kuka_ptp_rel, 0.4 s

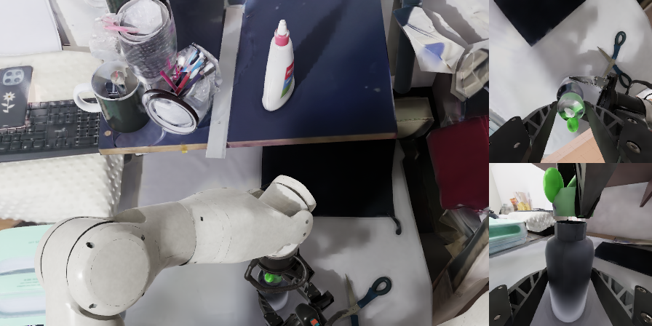R joints -16 -57 -51 -109 56 -40 -59, 382 5 67, 78 59 -20, 60 -80 0, 61. L joints -36 -86 48 -94 -165 48 25, 383 4 165, 0 -1 -100, -61 -80 1, 40. Camera -1 4 1276, 48 5 -88, 3 -100 -4

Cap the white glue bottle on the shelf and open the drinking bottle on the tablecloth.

R: PTP_REL {A1 -0.05, A2 0.04, A3 -0.05, A4 -0.11, A5 -0.19, A6 0.02, A7 -0.16}
R: GRIP(19.6)
L: PTP_REL {A1 -1.29, A2 0.21, A3 -0.21, A4 -0.29, A5 -0.07, A6 1.15, A7 -0.51}
L: GRIP(0.0)
